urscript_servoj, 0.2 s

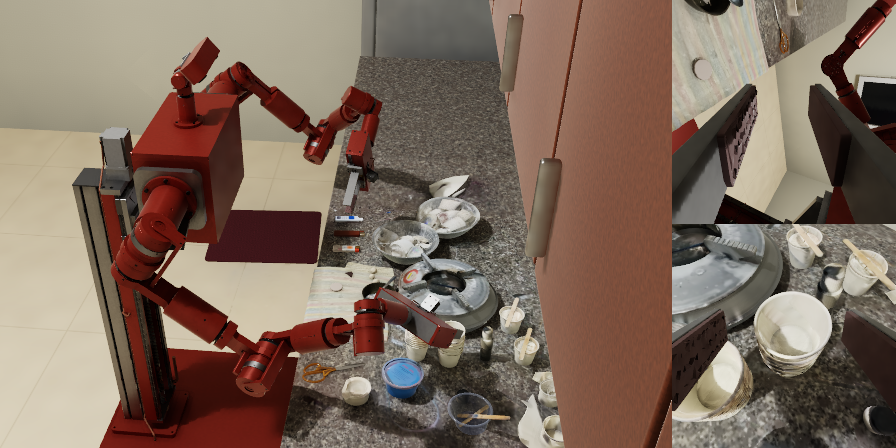R joints 147 -82 -71 -69 36 100 -53, 594 -270 121, 52 59 -62, 75 -66 0, 70. L joints -130 -74 128 -112 -85 77 -56, 359 68 193, -15 -88 -44, -8 -43 90, 30. Camera 495 -1560 1254, -8 82 -56, 99 10 0
servoj([2.5614, -1.4358, -1.2439, -1.2056, 0.6259, 1.7418, -0.9271]) # right
rq_move(66) # right
servoj([-2.2734, -1.2908, 2.2262, -1.9486, -1.4882, 1.3356, -0.9812]) # left
rq_move(174) # left

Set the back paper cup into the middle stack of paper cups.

servoj([2.5665, -1.3961, -1.2176, -1.3008, 0.6558, 1.8490, -0.8886]) # right
rq_move(65) # right
